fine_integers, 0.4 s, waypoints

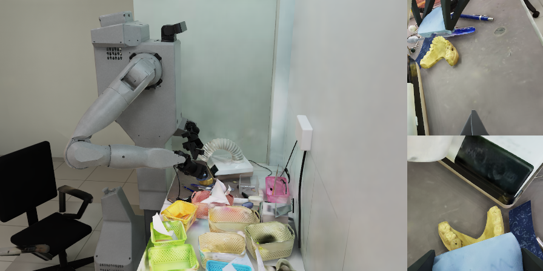R 266 -134 61, 41 65 -64, 85 -53 2, 62. L 200 54 77, 13 -90 -42, -92 5 -38, 0. Camera 461 -1812 883, -10 93 -34, 99 11 0
26591,-13401,6145,-22095,-12379,-10448,6196,20030,5387,7714,13661,-18373,12850,0

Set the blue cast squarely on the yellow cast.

26473,-13067,6468,-21895,-12381,-10566,5148,20028,5390,7711,13646,-18397,12839,0
